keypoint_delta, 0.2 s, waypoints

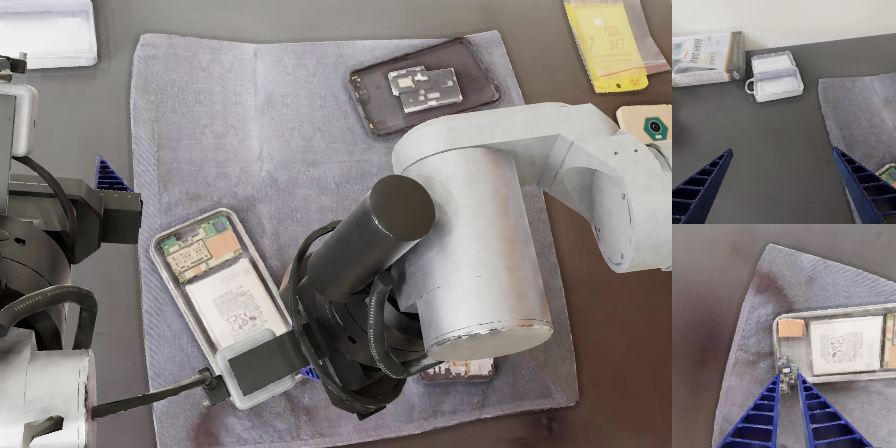R 144 667 147, -15 98 -8, -47 0 88, 20. L -83 608 275, -3 58 81, 100 1 3, 103. Camera 705, 23 90 36, 97 -25 0

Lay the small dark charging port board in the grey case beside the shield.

R494501500495500510504500490
